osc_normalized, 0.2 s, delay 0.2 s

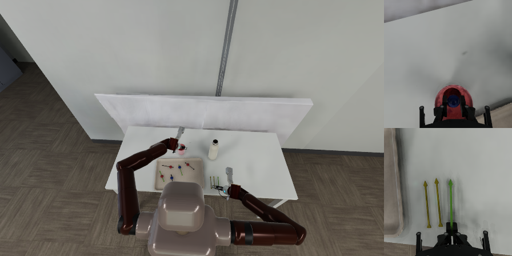R 329 -210 19, 40 25 -88, -1 -96 -27, 3. L 614 95 86, 48 -13 -87, -26 -97 0, 23. Camera -118 -35 1232, 63 4 -77, 7 -100 1

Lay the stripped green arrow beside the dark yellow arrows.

[0.002, 0.000, -0.002, 0.000, 0.000, 0.000, 1.00, 0.000, 0.000, 0.000, 0.000, 0.000, 0.000, 0.72]
